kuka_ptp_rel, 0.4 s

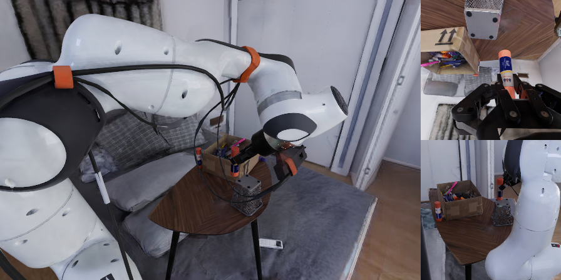R joints -8 -13 -23 -121 38 91 -120, 444 -81 223, 12 70 -71, -99 13 -3, 26. Camera -76 -338 581, 73 51 -45, 56 -83 -1

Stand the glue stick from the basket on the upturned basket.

PTP_REL {A1 -1.21, A2 4.67, A3 0.51, A4 2.52, A5 1.54, A6 0.29, A7 -2.23}
GRIP(0.2)
